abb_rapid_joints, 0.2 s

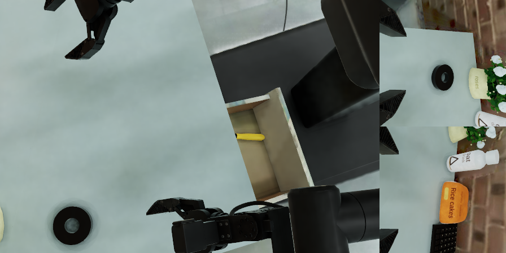R joints 13 -9 -1 -126 -7 53 4, 483 -233 108, 82 10 -56, 13 -99 2, 108. L joints 25 14 -3 -137 10 56 4, 399 213 93, 78 -9 -62, -15 -99 -5, 83. Camera 305 150 905, -5 -15 -99, -96 29 0
T_ROB_R: MoveAbsJ [13.0,-8.7,-0.7,-126.5,-6.7,52.7,3.6], vmax, fine, tool0;
T_ROB_R: g_MoveTo 108.0;
T_ROB_L: MoveAbsJ [24.7,13.8,-2.6,-137.4,10.2,55.9,3.6], vmax, fine, tool0;
T_ROB_L: g_MoveTo 83.3;

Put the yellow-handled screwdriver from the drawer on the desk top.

T_ROB_L: MoveAbsJ [30.2,15.3,-3.6,-141.3,12.5,55.4,6.9], vmax, fine, tool0;
T_ROB_L: g_MoveTo 70.0;
